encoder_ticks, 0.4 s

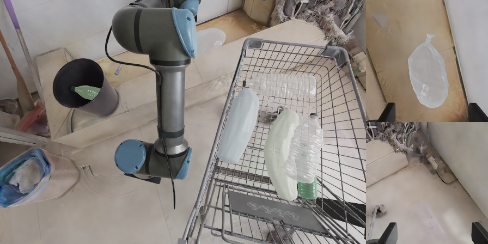R joints -72 -54 -110 -79 83 14, 373 -529 845, 48 0 -88, 3 -100 1, 88. L joints -83 -138 -78 -43 94 -101, 794 456 409, 20 12 -97, 93 29 22, 88. Camera -16 198 1360, 23 17 -96, 24 -96 -11
1231,1431,791,1146,2989,2213,88,1100,482,1166,1554,3119,903,88

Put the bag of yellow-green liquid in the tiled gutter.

1231,1431,791,1146,2989,2213,88,1116,550,1202,1411,3096,967,88
